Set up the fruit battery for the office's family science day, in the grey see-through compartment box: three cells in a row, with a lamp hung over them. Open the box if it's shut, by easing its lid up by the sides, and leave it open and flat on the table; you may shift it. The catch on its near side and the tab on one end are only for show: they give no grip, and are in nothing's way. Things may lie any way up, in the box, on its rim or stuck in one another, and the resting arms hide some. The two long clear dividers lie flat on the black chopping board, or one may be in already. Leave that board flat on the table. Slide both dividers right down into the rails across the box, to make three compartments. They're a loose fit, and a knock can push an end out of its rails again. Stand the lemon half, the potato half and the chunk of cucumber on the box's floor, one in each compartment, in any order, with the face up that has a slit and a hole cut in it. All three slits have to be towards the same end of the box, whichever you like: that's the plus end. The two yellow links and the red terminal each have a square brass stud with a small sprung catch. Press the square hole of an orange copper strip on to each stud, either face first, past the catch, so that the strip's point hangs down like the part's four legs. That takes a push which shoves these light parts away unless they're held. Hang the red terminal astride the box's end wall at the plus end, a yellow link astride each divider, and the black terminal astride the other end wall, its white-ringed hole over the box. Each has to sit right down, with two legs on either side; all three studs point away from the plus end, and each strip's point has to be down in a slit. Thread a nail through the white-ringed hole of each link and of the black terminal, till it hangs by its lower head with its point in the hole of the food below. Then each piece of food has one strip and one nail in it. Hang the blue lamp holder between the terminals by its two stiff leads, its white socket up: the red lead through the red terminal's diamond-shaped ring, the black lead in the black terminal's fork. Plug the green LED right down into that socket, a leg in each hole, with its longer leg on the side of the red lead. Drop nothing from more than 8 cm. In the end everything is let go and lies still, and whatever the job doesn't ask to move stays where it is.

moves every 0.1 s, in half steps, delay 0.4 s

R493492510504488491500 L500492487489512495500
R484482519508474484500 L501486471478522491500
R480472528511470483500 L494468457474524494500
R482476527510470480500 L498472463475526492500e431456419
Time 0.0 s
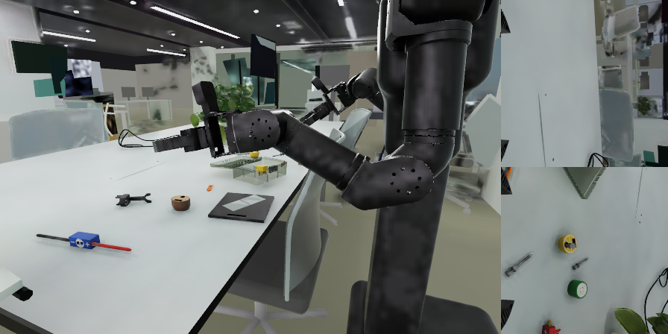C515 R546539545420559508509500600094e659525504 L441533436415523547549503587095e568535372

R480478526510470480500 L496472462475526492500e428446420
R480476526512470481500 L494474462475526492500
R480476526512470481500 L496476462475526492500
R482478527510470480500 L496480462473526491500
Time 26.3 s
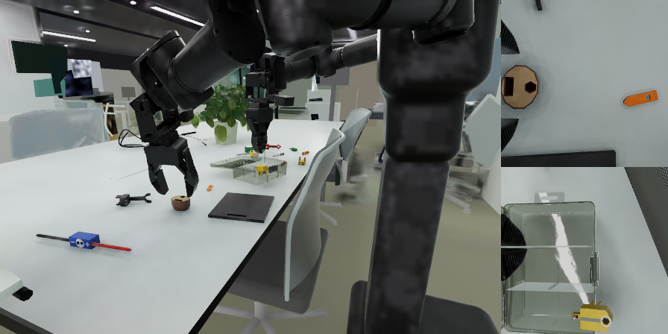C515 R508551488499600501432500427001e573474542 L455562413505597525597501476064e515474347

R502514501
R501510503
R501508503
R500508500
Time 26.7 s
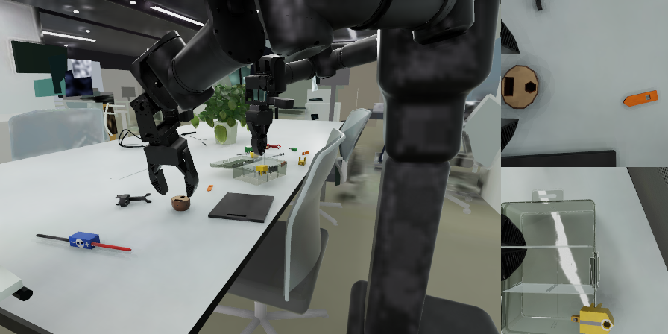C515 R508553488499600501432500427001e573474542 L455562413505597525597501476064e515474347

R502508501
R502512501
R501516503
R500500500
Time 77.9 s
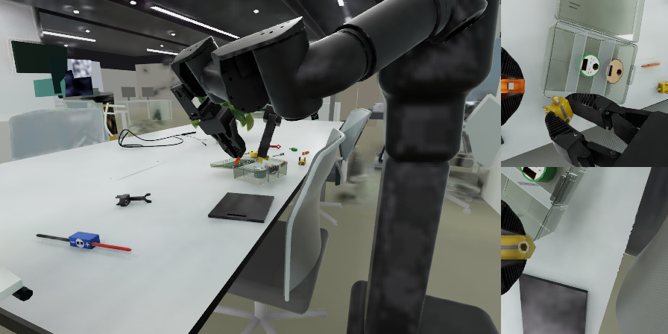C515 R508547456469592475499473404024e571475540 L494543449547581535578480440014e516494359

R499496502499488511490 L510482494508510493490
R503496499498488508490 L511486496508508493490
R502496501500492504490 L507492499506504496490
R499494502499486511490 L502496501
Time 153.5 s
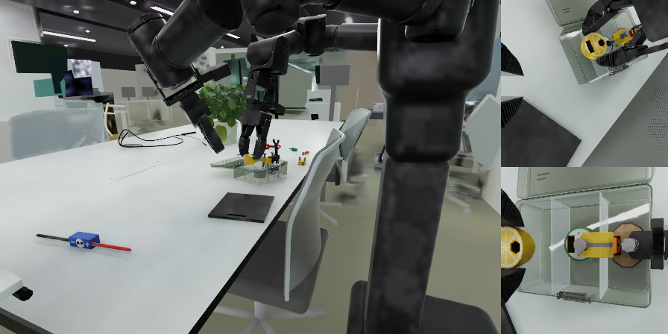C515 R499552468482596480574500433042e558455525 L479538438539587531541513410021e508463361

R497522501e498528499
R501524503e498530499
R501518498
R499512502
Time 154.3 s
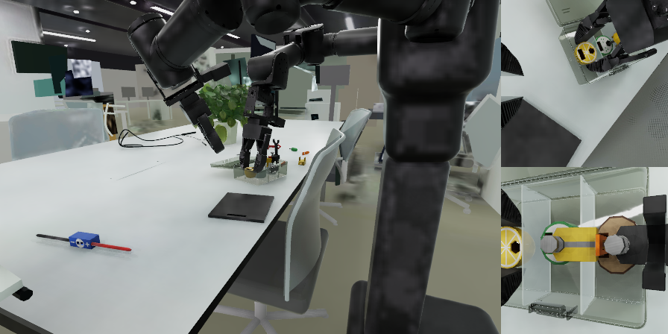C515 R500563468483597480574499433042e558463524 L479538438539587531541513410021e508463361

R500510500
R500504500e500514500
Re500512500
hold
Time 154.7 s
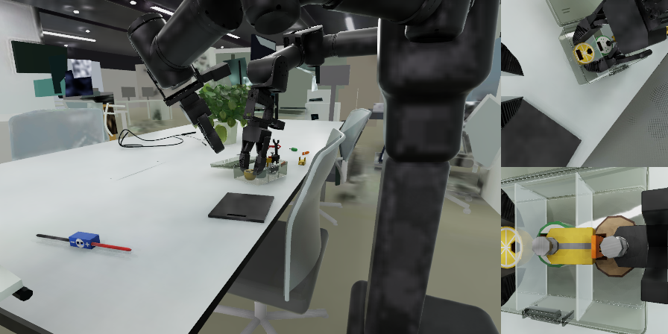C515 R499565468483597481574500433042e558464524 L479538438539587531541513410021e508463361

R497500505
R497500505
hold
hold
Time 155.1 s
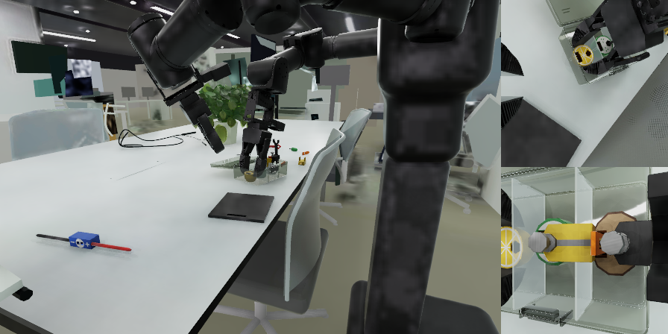C515 R500566468483597480575499433042e558466524 L479538438539587531541513410021e508463361

hold
R501500503501500498516
R502500501501500498516
R500500500502500501514
R499500497502500501506
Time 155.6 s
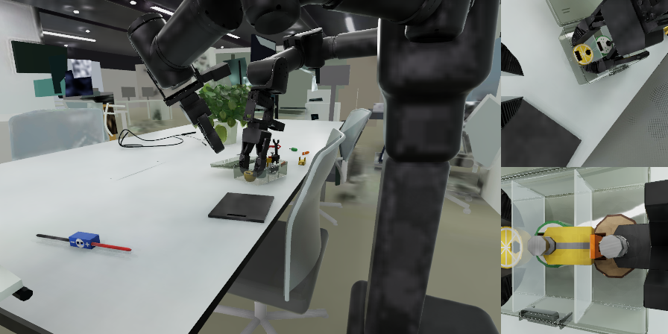C515 R499566468483597481574500433042e558466524 L479538438539587531541513410021e508463361

hold
hold
hold
hold
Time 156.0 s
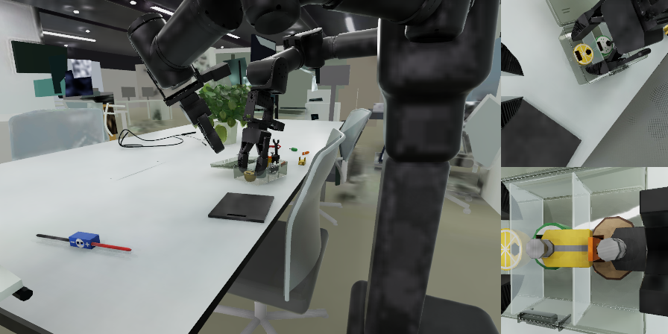C515 R499566469483597481574500433055e558466524 L479538438539587531541513410021e508463361

R504478504
R507456508
R504442511
R506442510
R504466506
R499488502
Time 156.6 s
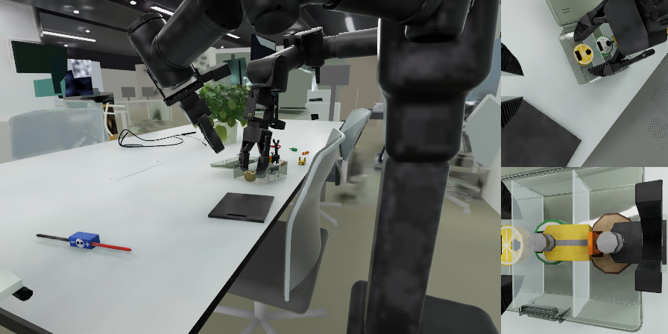C515 R500564469484597482574500433056e558465524 L479538438539587531541513410021e508463361

hold
hold
hold
hold
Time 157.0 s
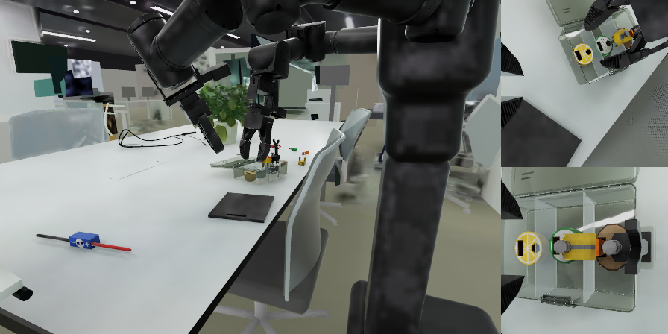C515 R501555470483597482574500433056e559459527 L479538438539587531541513410021e508463361

R509464509499512497473
R516430517500524496473
R521420530502530496479
R533434541500532496492
R543454548501532494500
R543466548503530495500
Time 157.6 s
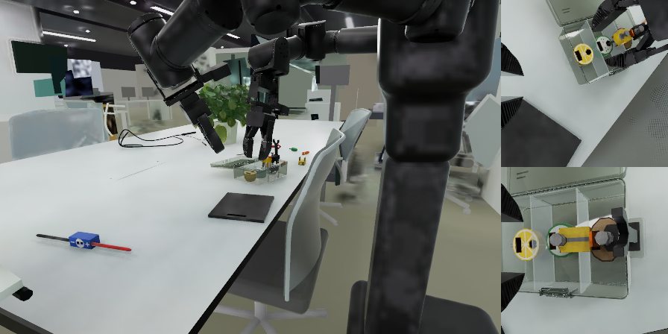C515 R504551472484597483570498428045e561458529 L479538438539587531541513410021e508463361

R533480536502520496500
R535486537502520496500
R546486543501526494500
R537490538502522496500e540502537
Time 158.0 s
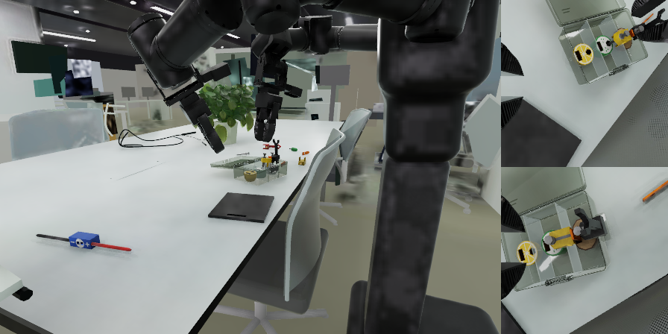C515 R511539480485598487551496414031e567452537 L479538438539587531541513410021e508463361

R537496538502522496500e542508536
R547500541498526495500
R539502539500522496500
R538504536502522496500
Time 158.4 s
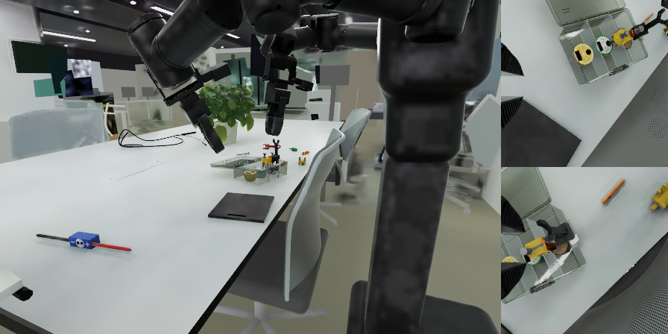C515 R519535489486599491535496407031e575449544 L479538438539587531541513410021e508463361

R546506543501526494500
R540508537501522494500
R538512536502522496500
R544516542500526496500
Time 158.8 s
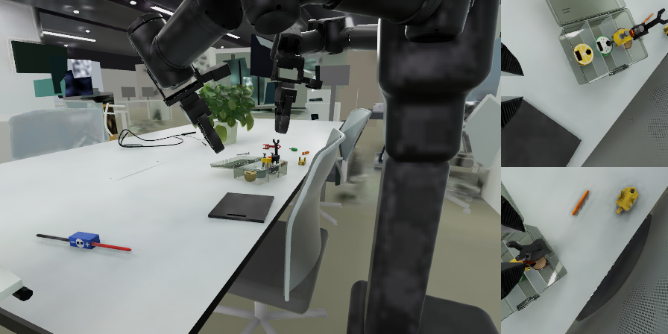C515 R527535497488599493519496402031e585451552 L479538438539587531541513410021e508463361

R539516535501522494500
R536524531501522494500
R542532536501526494500e553530519
R538530532501522494500e546530516
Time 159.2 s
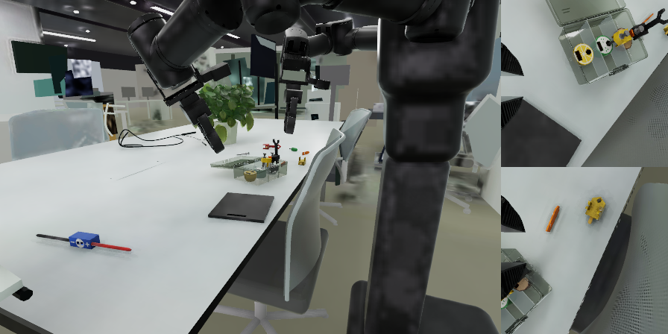C515 R534537504490599496504496400031e593451556 L479538438539587531541513410021e508463361

R531536524500522496500
R526542524500524496500
R529542523501522494500
R518538513500516496500
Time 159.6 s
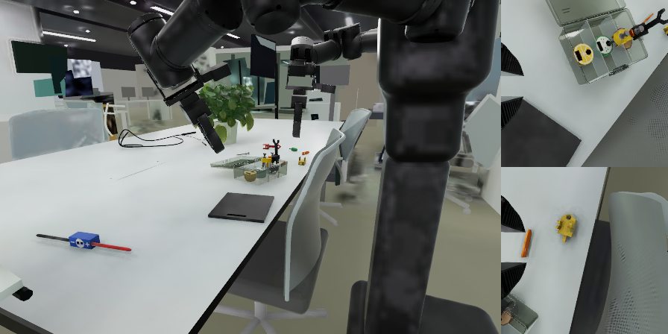C515 R544542513494600499484498401031e605456561 L479538438539587531541513410021e508463361

R510534507499512497500
R509530504499508497500
R506524505501508498500
R504520504501506498500
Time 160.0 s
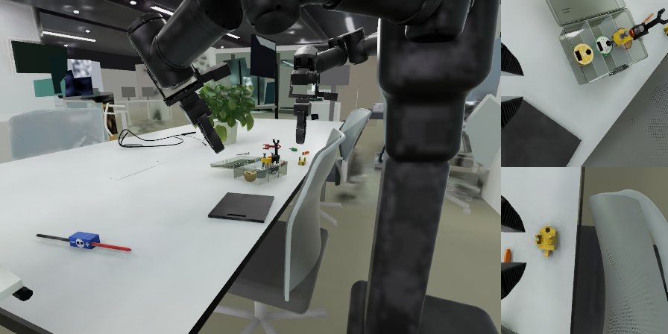C515 R548550518497600500468499405031e610460562 L479538438539587531541513410021e508463361

R504516502500504500500
R501514503500504500500
R504514502501504498500
R504514502501504498500
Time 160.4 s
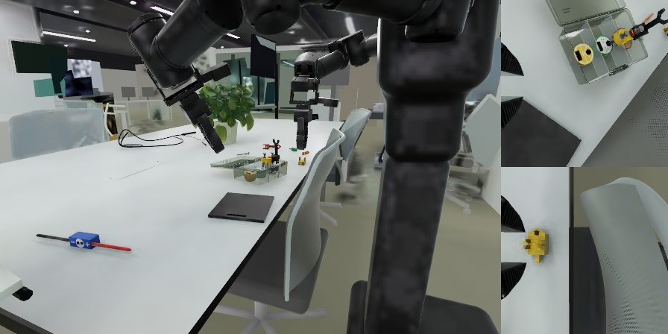C515 R550555519498600500463499407031e611462562 L479538438539587531541513410021e508463361

R503514504500504500500
R501508503
hold
hold
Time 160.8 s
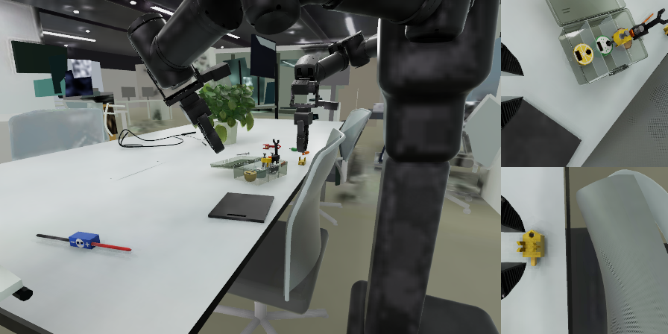C515 R550558519499600500460500408031e612463562 L479538438539587531541513410021e508463361

hold
R498510499
R498518499
R500520500
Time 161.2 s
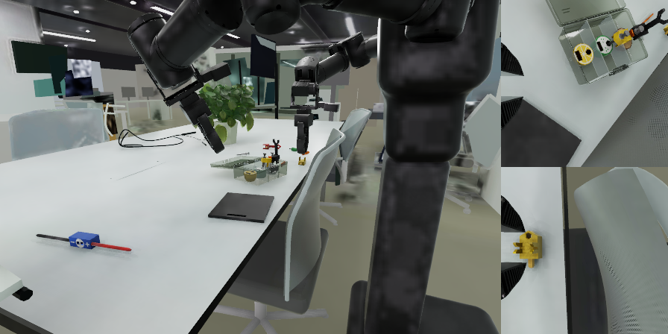C515 R551559519499600500459500409031e612463562 L479538438539587531541513410021e508463361

R500512500
R500510500
R498512499
R500514500
R500512500
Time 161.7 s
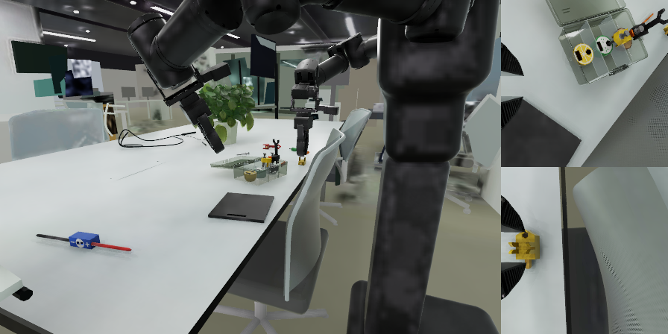C515 R551562519499600500459500409031e611464562 L479538438539587531541513410021e508463361

R500512500
R499508497500498500475
R499502497500500500475
R498500499500500500482
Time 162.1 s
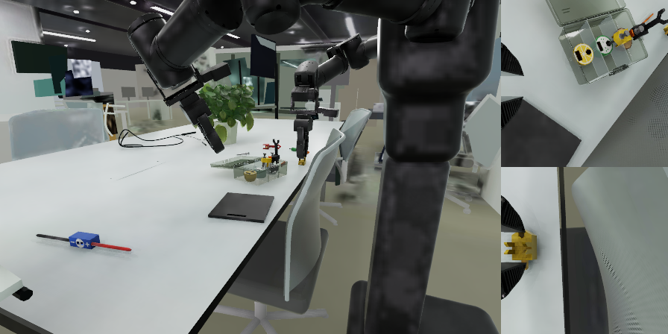C515 R551564519499600500459500409031e610465562 L479538438539587531541513410021e508463361

R500500500500500500494
R500500500500500500494
R500500500500500500494
hold
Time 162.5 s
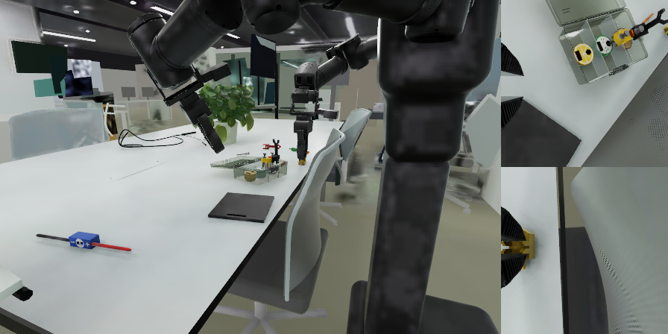C515 R551565519499600500459500409013e610465562 L479538438539587531541513410021e508463361

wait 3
R496480498493502501490
R494458495485506504490
R481454497476510508490
R480464495468512511490
R481470497468514511490 L519496525502492487519
R483470498471512510490 L536490549504486473519
R488482501482508505490 L532494538503492479514
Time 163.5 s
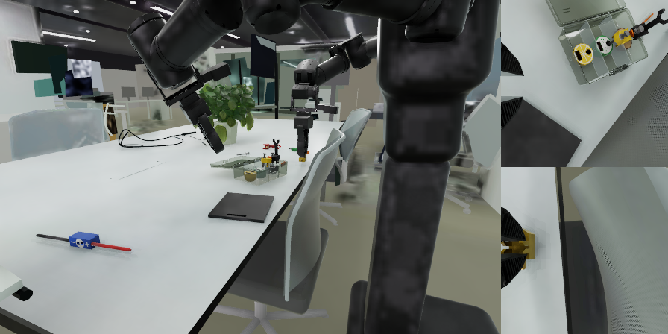C515 R550560518498600492456492410013e613464563 L479538438539587531541513410021e508463361

R488482501482508505490 L531494537503492481505
R486474493473510509490 L538488550504486473500
R489484499481508506490 L531494537503492481500
R491484500481508506490 L531496536503492481500
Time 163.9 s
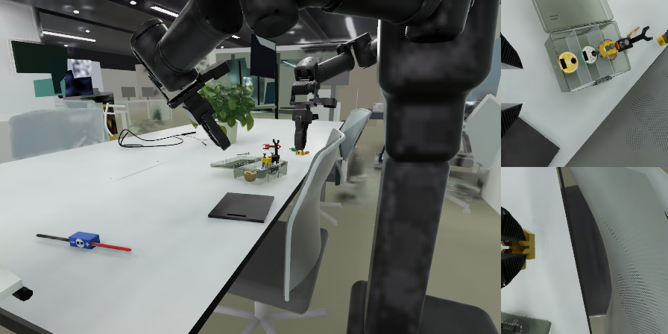C515 R547555517490595471450470419013e620463563 L483536444546581535548510413037e508464363

R487474494471510508490 L540488551505486471500
R491484500482508505490 L532494538503492479500
R491484500482508505490 L531494537503492481500
R486474493471512508490 L539488553504486473500
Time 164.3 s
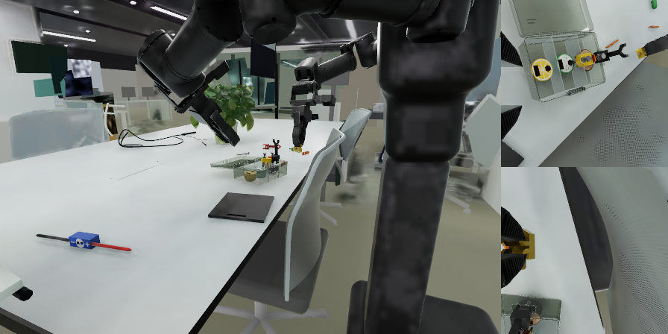C515 R545551515483589457448455427013e623464563 L489535451555573541556504417039e507466365

R490484502482510505490 L532494538504492482500e503524504
R493486501482508505490 L531494536503492481500e504526502
R487474494471510508490 L538486550505486471500
R491486500482508505490 L532492538505490480500
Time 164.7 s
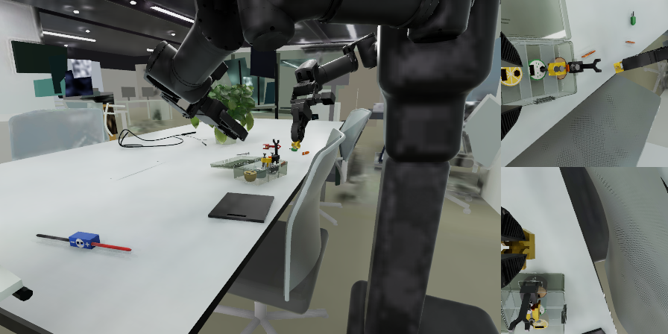C515 R543546514476579444446441440013e625464563 L495532460562561548563496423039e507468367

R491486500482508505490 L533494536503490481500
R487474494471510508490 L538486550504486473500
R492484498482508505490 L531494536503492479500
R492486498482508505490e503516499 L533494536503492479500
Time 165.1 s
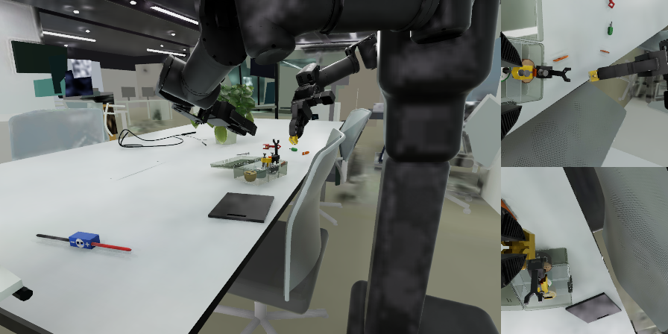C515 R541542513468568434446430454013e627465563 L502531469567550555568488428039e507473368

R487474494471510508490e501520498 L538488550504486473500
R492486498480508504490 L534494535503492481500
R492486498482508505490 L533494536503492479500
R486474493471510508490 L537486552507486472500
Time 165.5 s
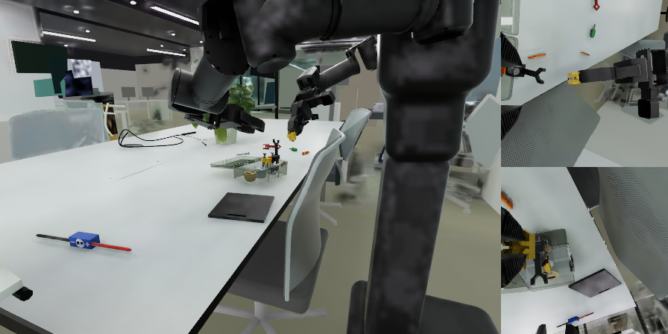C515 R539538512462556426447422468013e627466563 L508529477569537562571479433039e507476370

R493484496480506504490 L536494536503492481500
R493486496482506505490 L534494535503492481500
R487478494476510508490 L532486547505488476500e512540508
R491488496480506504490 L536494536503492479500e512540508
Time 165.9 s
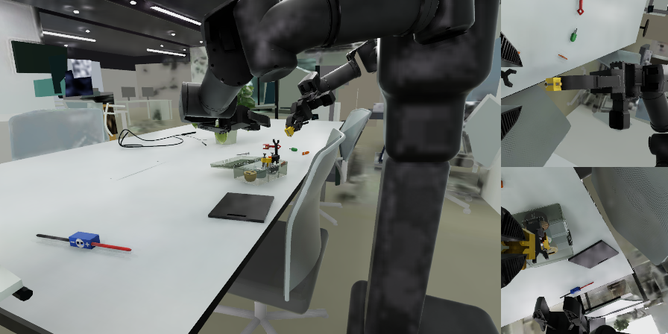C515 R537534512454540421449415486013e627469563 L514527486568524569573469439039e508480371

R496488496485504504490 L528492529504492482500
R493486496485506504490 L522490529503492484500
R495488497486506502490 L524492528503494486500
R493490496487504503490 L520494523502496487500
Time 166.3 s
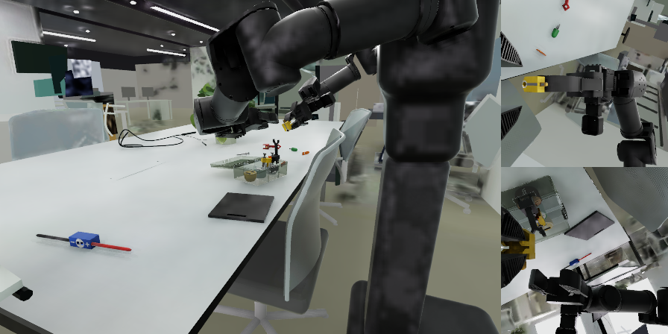C515 R535530511448525419453412503013e626471563 L520525494565512575572459444039e509486373

R496492496489502504490 L518494518503496490500
R497496496495502502490 L512496512503496495500
R496494498492502503490 L506496505
R495488497487504503490 L503498504
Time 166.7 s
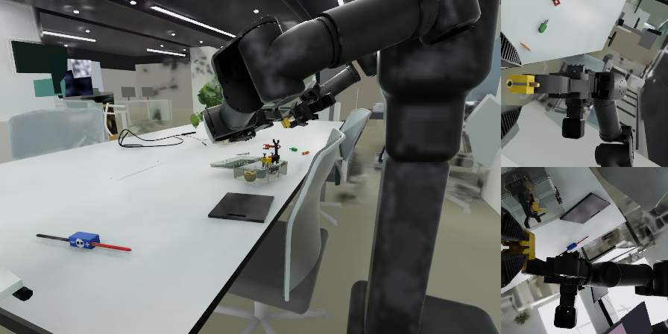C515 R533527510444516419455412514013e625473563 L524524499562504579570453447039e511490374

R494490495487504503490 L501498503
R493488496487504505490
R494488495487504505490
R496492498493504501490
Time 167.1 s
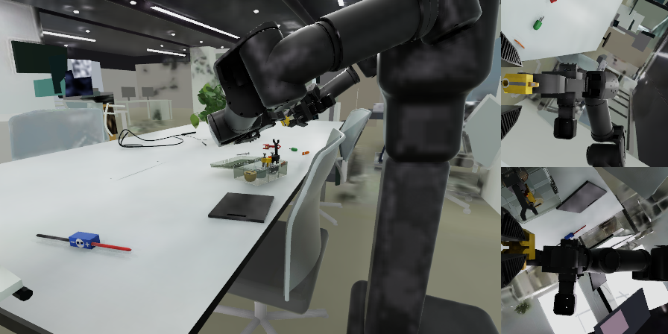C515 R533526510442509419457412521013e624474562 L526524501560501580570451448039e512492375

hold
hold
hold
hold
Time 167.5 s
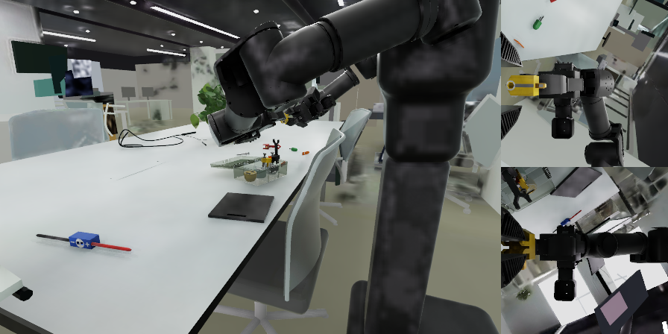C515 R532523510439501421460413530013e623475562 L526524501560501580570451448039e512492375

L506498510502502496500
L512498517503504495500
L514500516503504495500
L505502507
L504502506
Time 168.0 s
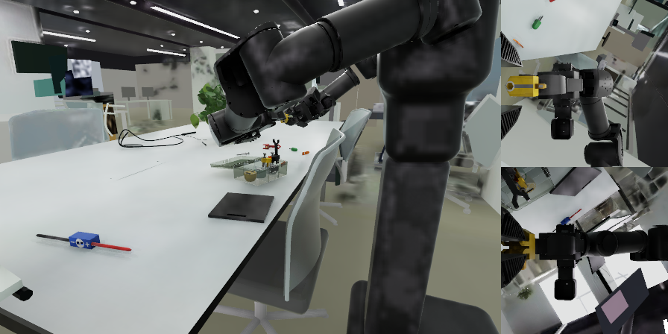C515 R531523509439500421460413531013e624475562 L526523502560500580569451448039e512492375

L506500510
L510498512
L510498512
L509500509
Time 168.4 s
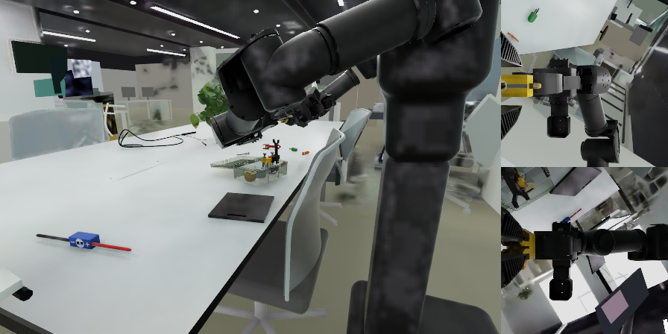C515 R531523509439500421460414531013e624475562 L528523504562497578567449446039e512493379

L504500504500500500472
L502500501500500500472
L500500500500500500479
L500500500500500500489
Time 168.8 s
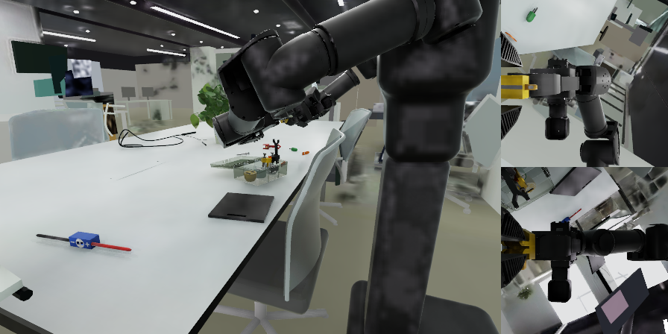C515 R531523509439500421460414531013e624475562 L529523506562497579567449446039e512494380

L500500500500500500489
L502500501500500500489
hold
hold
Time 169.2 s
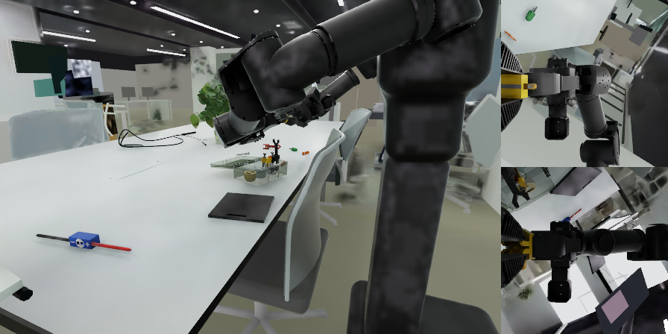C515 R531523509439500421460413531013e624475562 L530523507562497579567449446024e512494380

hold
hold
R501500498499498502516
R501500498499498502516
R498500499500500500514
R500502500501500498506
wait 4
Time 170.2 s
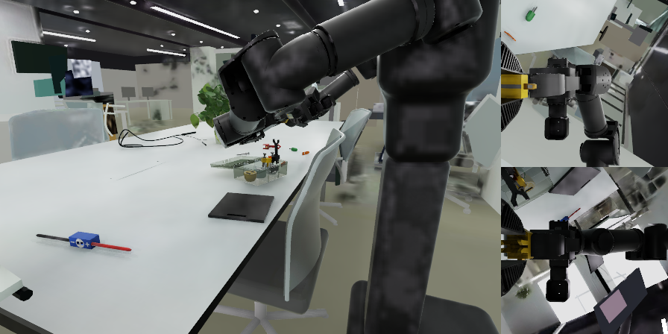C515 R531523509439500421461413531027e623475562 L530523507562497579567449446024e512494380

R519502525
R536502549
R521514539506506492500 L486500473
R501520512511510483500 L474500445
R497520496510510480500 L462502432
R499510497505506489500 L477500460
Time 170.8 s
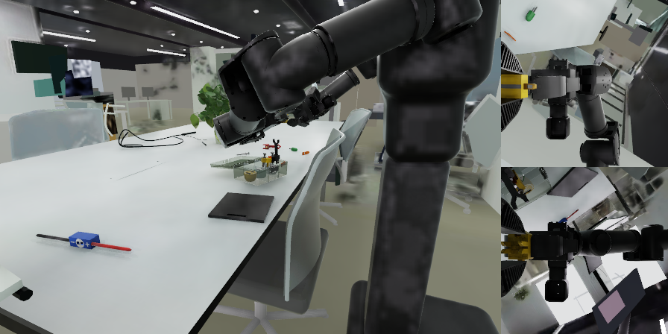C515 R534523512440500420460414530027e624475562 L530523507562497579567449446024e512494380

R499512497508504488500 L479500461
R494520499511508483500 L476500446
R495518497510510480500 L464504433
R500510496506504487500 L479502461
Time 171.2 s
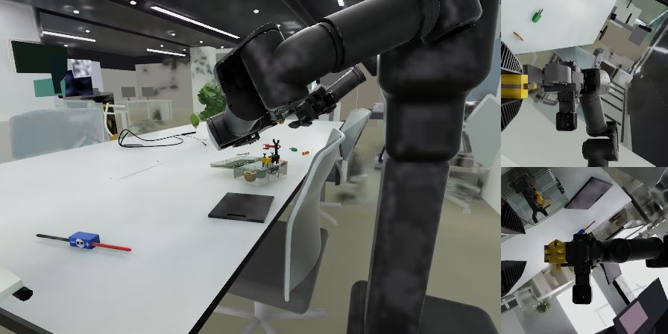C515 R535526515436511424453416528027e631472562 L525523497562497579567449446024e512492372

R500510496507504490500 L479500461e509502473
R496520498511508483500 L474498445e511502463
R496518496510510480500 L461500434
R497508496505506489500 L478502463
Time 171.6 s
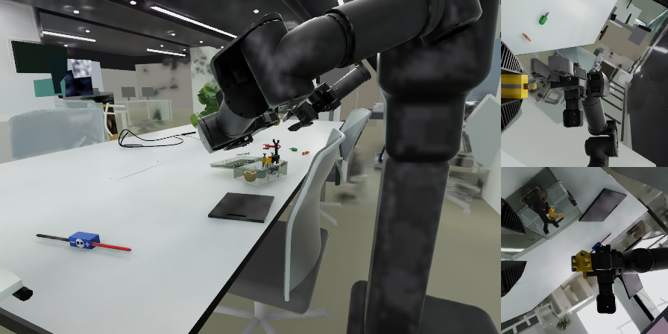C515 R534530515434524429444421525027e636470562 L520523487562497579567449446024e513490365

R497508496508504488500 L479502461
R496518500511508483500 L474500445
R494514495511510483500 L461504434
R497508496505506489500 L475502461
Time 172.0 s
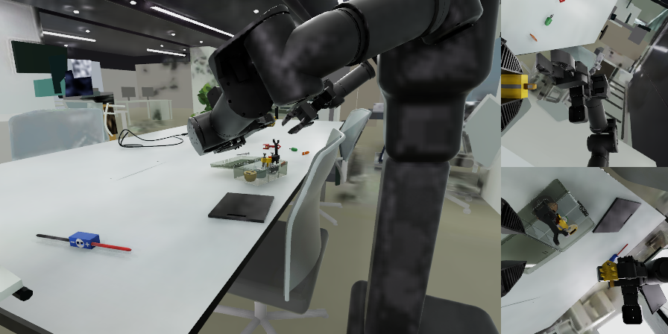C515 R534534515434536434437426523027e640468561 L516523477562497578567449445024e515490358

R496506496505504489500 L476502459
R496518500511508483500 L474500445
R493516496512508481500 L461502434
R496506496508504488500 L475502461
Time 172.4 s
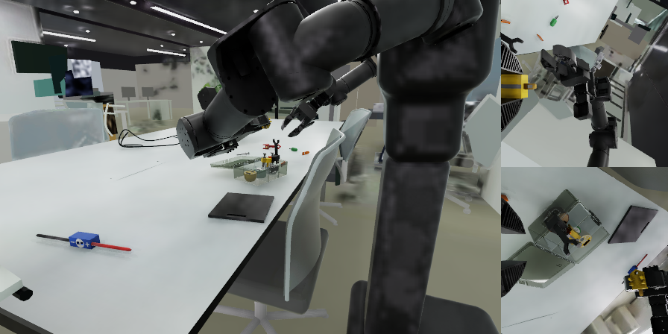C515 R533537515435548441430432522027e643466561 L511523467562497578567449445024e516488353

R495506497507506490500 L476502459e510504485
R496516498511508483500 L474502445e512504481
R496518496512508481500 L459502433
R493506492505504489500 L476502459
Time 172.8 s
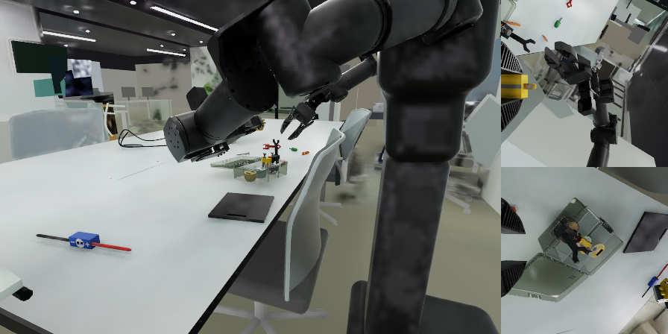C515 R533541515439559447423440522027e643466561 L506522456562497578567449445024e518486349

R494512495508506484500 L488502488
R493526501515512474500
R491524491519512471500
R491524491519512471500
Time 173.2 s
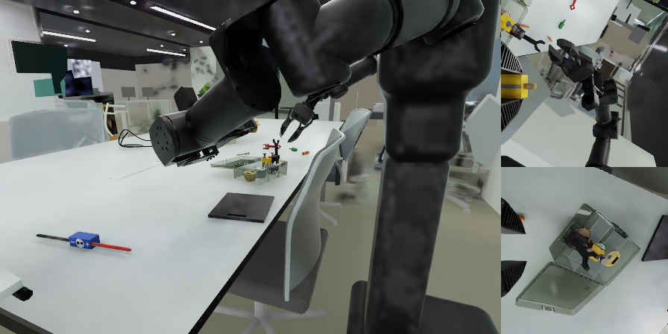C515 R532544515444569455418448522027e642465561 L501522446562497578566449445024e519486346

R489524490516512472500
R490526493517512470500e415524500
R490526493519512471500e407528494
R489528490516512472500
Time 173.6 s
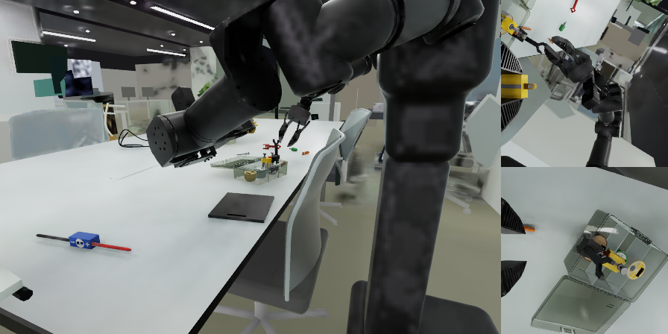C515 R532550516453582466412460525027e635466562 L500523445562497579567449446024e520486345

R492528494516512472500
R489522499513510478500
R492516498511508483500
R496510503507506490500
